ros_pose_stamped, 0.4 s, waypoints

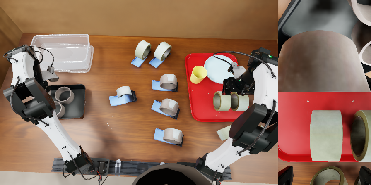R 333 -387 160, 0 0 -100, 3 -100 0, 71. L 327 525 96, -29 24 -92, -66 -75 1, 80. Camera 0 13 908, 39 2 -92, 5 -100 0
right_pose: {position: {x: 0.3327, y: -0.3868, z: 0.1599}, orientation: {x: -1.000, y: -0.016, z: 0.002, w: 0.000}}
right_gripper: {position: 0.0715}
left_pose: {position: {x: 0.3266, y: 0.5253, z: 0.0964}, orientation: {x: -0.918, y: 0.347, z: 0.184, w: 0.063}}
left_gripper: {position: 0.0802}

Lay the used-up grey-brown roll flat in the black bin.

right_pose: {position: {x: 0.3327, y: -0.3870, z: 0.1507}, orientation: {x: -1.000, y: -0.017, z: 0.003, w: 0.001}}
right_gripper: {position: 0.0721}
left_pose: {position: {x: 0.3261, y: 0.5271, z: 0.0885}, orientation: {x: -0.918, y: 0.346, z: 0.183, w: 0.064}}
left_gripper: {position: 0.0408}
